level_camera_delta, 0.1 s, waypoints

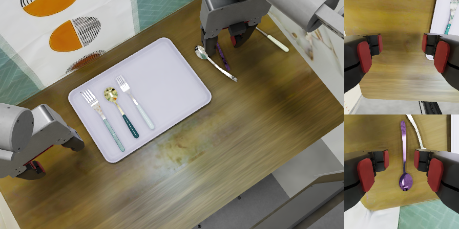R 163 994 481, 0 100 2, -95 0 -30, 72. L -310 924 116, 0 100 0, 83 0 56, 106. Camera 1032, 0 97 25, 100 0 0

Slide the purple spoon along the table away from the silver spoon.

R497504499502501502477 L500500500500500500501
